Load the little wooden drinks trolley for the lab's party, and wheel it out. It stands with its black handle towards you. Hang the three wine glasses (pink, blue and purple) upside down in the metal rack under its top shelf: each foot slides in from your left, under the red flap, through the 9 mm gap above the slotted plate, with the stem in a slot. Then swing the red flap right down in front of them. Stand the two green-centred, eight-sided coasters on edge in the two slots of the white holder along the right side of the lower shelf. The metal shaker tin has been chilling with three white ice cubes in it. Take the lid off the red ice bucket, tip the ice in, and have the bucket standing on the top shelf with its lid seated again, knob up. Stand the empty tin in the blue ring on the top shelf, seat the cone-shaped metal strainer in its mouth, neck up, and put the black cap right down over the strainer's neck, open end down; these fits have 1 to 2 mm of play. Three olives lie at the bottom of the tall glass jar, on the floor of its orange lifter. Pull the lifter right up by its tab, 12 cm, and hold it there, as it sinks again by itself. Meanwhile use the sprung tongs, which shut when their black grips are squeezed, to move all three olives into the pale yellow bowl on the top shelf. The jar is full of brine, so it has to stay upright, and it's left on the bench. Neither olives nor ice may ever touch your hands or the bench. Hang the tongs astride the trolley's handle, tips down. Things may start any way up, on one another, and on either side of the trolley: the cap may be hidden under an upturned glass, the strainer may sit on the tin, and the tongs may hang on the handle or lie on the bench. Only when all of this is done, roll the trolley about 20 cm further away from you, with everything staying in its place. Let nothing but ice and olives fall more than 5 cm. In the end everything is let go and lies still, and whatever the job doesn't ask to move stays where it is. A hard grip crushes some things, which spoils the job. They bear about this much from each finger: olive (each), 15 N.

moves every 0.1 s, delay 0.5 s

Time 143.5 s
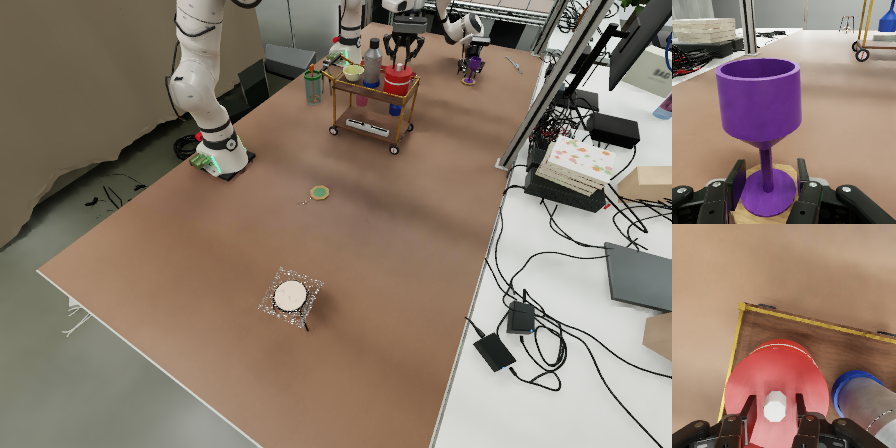C552 R559619516500600500403500526036e444543485 L684685634474532409404500527047e606592704

L501498499500499500460
L500500500500499500460
L499501501500500500465
L499501502501500500474
L500501501501500500483
L500500500500500500490
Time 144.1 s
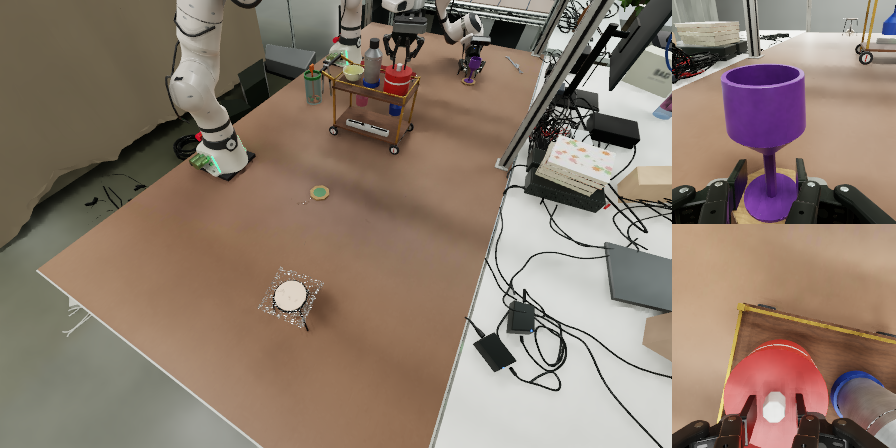C552 R559619516500600500403500526036e444543485 L685684634476531408403500525035e606591703

L500500500500500500490
L500500500500500500490
hold
hold
hold
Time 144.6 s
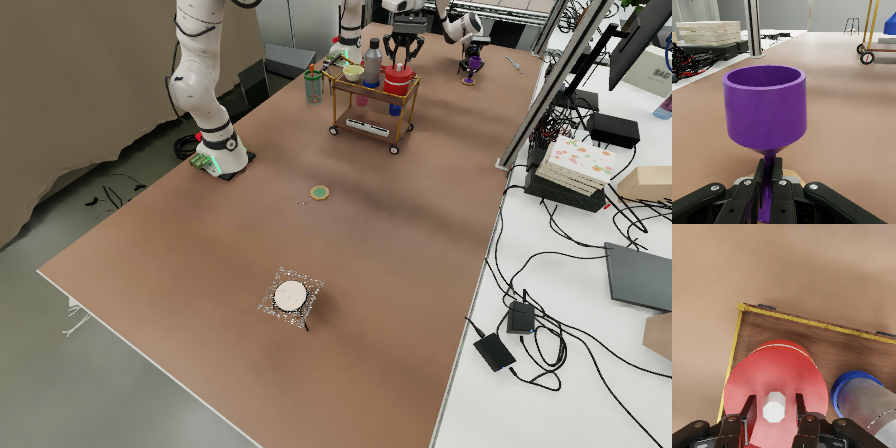C552 R559619516500600500403500526036e444543485 L685684634476531408403500525010e606590703

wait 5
R500490500 L500491500
R500480500 L500482500
R500467500 L496472495502500506490
R500459501 L491465491504500511490
R497467497501499499510 L477460481508500523490
R494478493501499499510 L463458473512501533490
R483498479501493500518 L449460469515502540490
R473514465501487502510 L440464468517503543490
R461529450501476503516 L435469470518503545490
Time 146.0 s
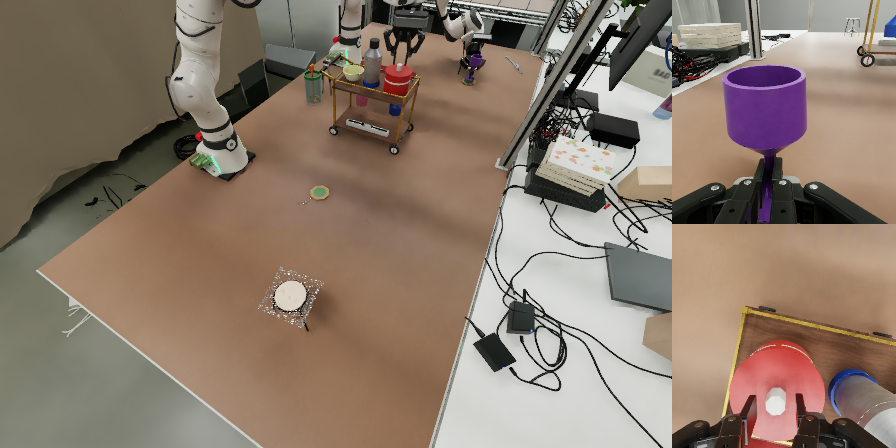C552 R559613515499600499404500527036e443543485 L685680633476531408403499525009e605587702

R454538442502469502508 L433473472518502546490
R448545439502464502512 L431477473518502546490
R444548439502462501506 L430479474518502546490
R442549441503462501509 L429481473519502546490
R442550443503461501505 L429482472519502546490
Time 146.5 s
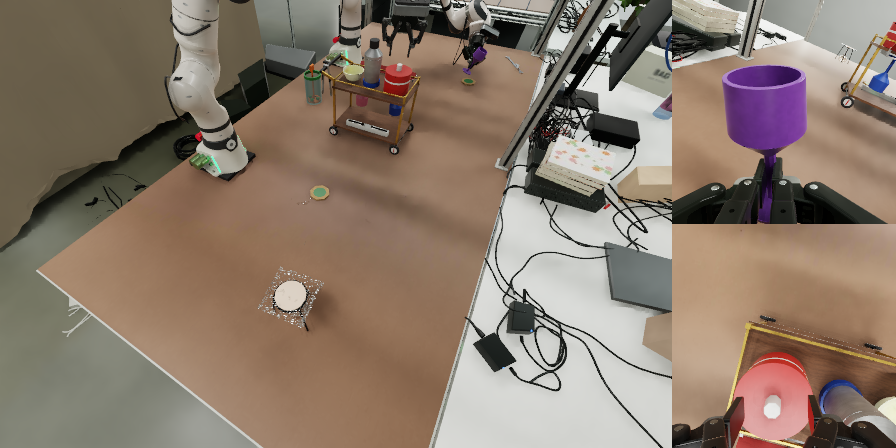C552 R554608507498600499402498517058e438539482 L671665620463532413413454520009e600575695

R443550443503461500509 L429481471518502546490
R445550444504461500505 L430480469517502546490
R445551445504461500509 L431480467516501546490
R446551446504461500505 L432480465516500546490
R447552448505461500507 L432481464516500546490
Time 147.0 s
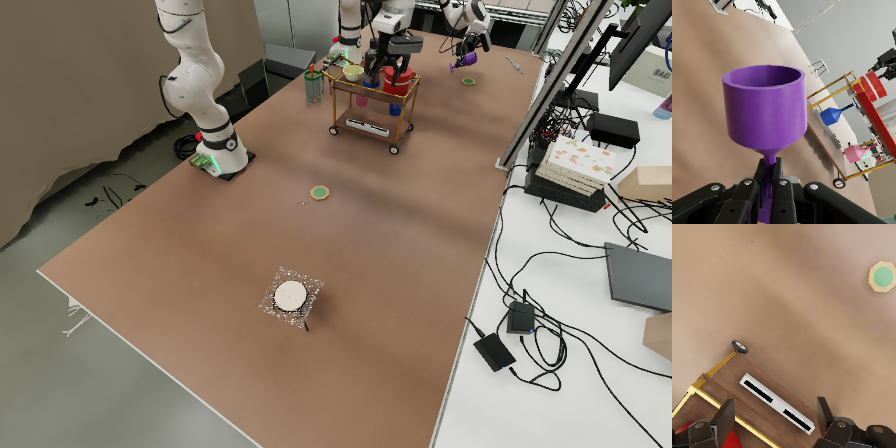C552 R537625483492600499404492472076e426532477 L647659607446526420451413505009e595567688

R448553449505461500500 L432480464516500546490
R449554450505460500500 L433480464516501546490
R450555450505459500500 L434480463516501545490
R450556452505458500500 L434480462516501545490
R451557454504458500500 L435481461516501545490e492495492
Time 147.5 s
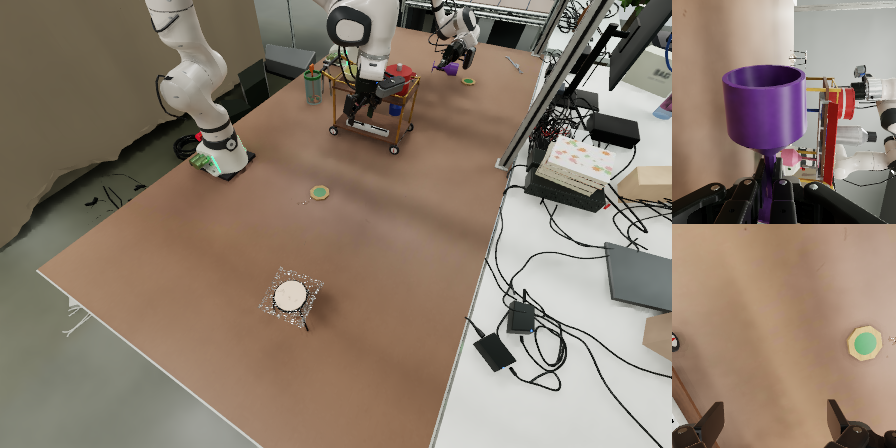C552 R517644461487599499429490430086e418529474 L620656595436510424504401484009e590563682

R457555463504460500500 L435482460516501545490e493496491
R463554471504463501500 L437484459516500544490
R474543482503471500500 L439486456517500544490
R484534490502478500500 L440486454517501543490
R493521495501485499500 L446487455515501540490
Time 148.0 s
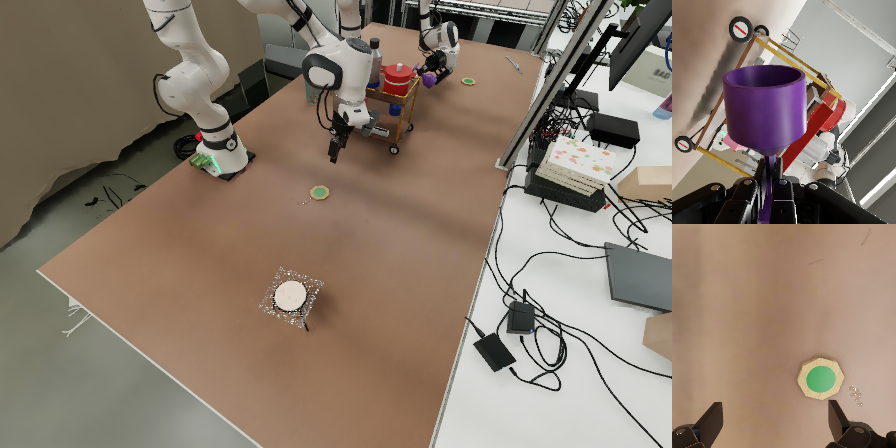C552 R498664443484599501471496404088e417528471 L593653580435490424554424464009e587561677

R499512497500490498500 L453487457513501536490
R502507496500494497500 L469488465509501528490
R503505496499496497500 L482488471506500522490
R503505496499496497500 L497489480503500514490
R502505497499497497500 L506490486500500509490
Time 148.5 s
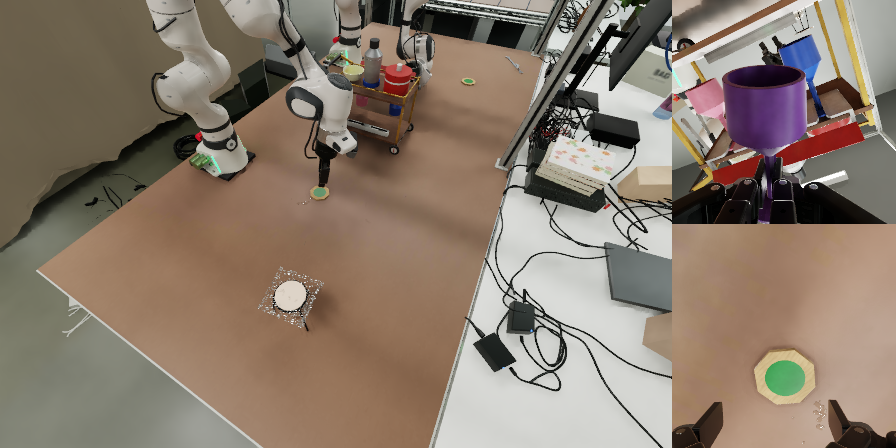C552 R486679436480598500503501400088e419530467 L567650566446475420583472452009e583561671

R501504497499497498500 L510491489499500506490
R500504498 L510491490498500504490
R500502498 L510491490498500504490
L510490490497500503490
L509490490497500503490
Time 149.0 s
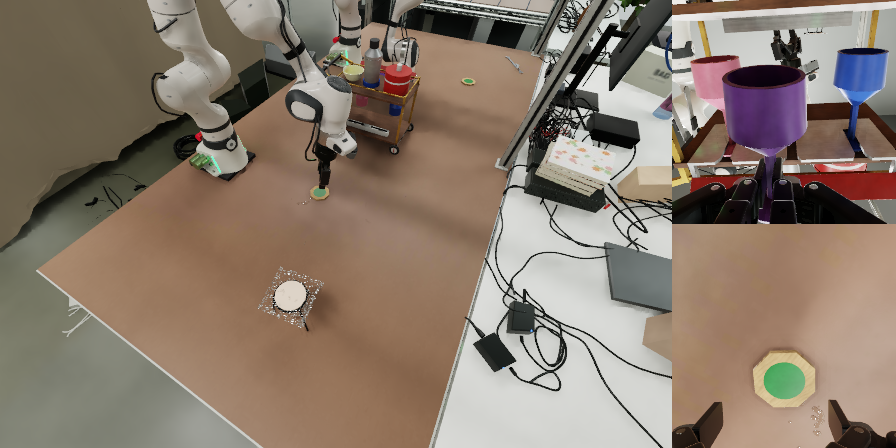C552 R486679436481598499507500400088e420530466 L555649559452472417587497450009e580560667

L508492492497500502490
L505496495
L502499498
hold
hold
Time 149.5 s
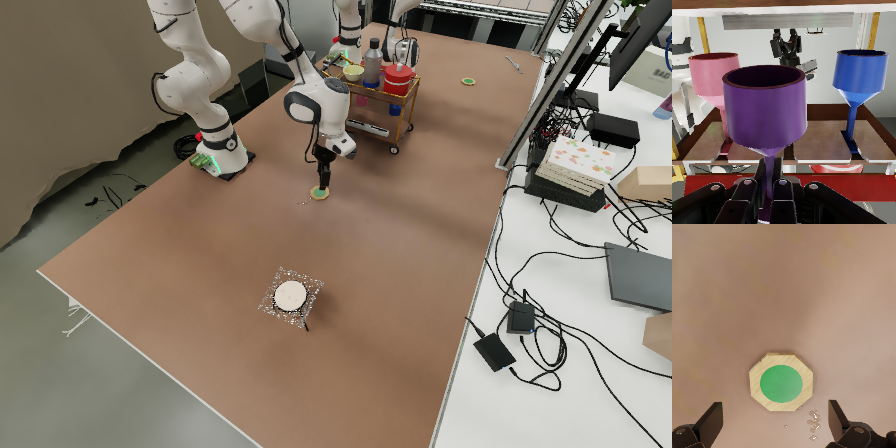C552 R486680435482598498509500400088e420530466 L556648557452471417587499450009e581561667

L498499502
L499498502
L499498502
L499498502
L499499502
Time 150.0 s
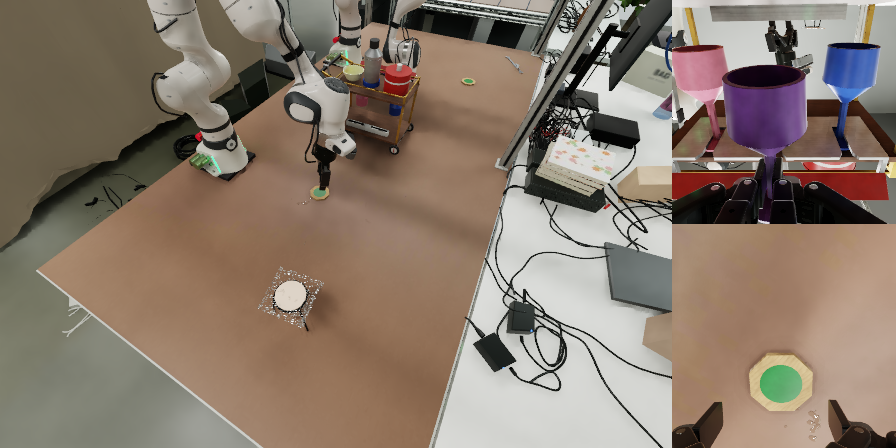C552 R486680435483598498509500400088e420530466 L558647555453470417587500451009e582562667

L499499502
L499500502
L499500502
L497500498
L495501493
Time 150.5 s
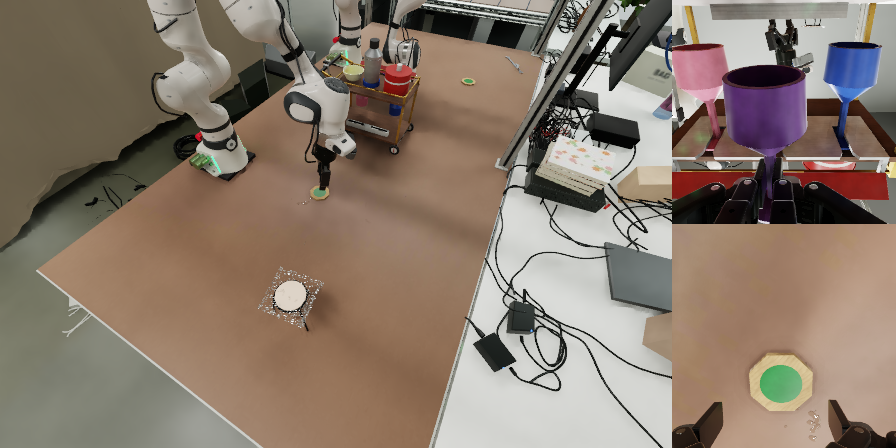C552 R486680435483598498509500400088e420530466 L558647556453469417587500451009e582562667

L494501489
L492502485499500499490
L493505485
L494509486
L496512488
L497513489
L498512490
L499510491
L499508492
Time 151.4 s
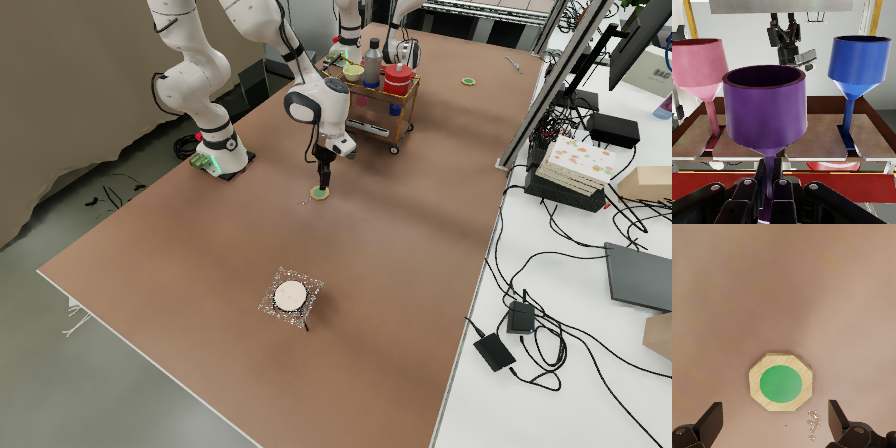C552 R486680435483598498509500400088e420530466 L556646554452467419586499449009e582563666

L499507492
L497506490
L496506488
L496505487
L496505487
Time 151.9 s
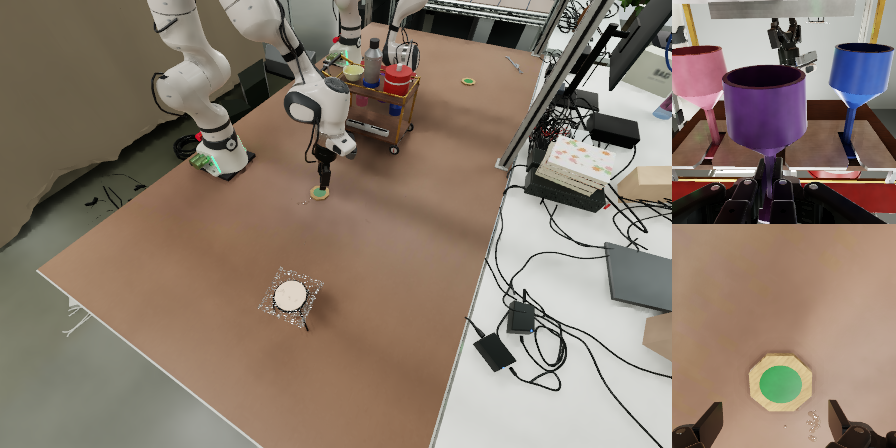C552 R486680435483598498509500400088e420530466 L556648553452467419586500450009e583565665

L496504488
L496504488
L496503487
L495503485
L494503483
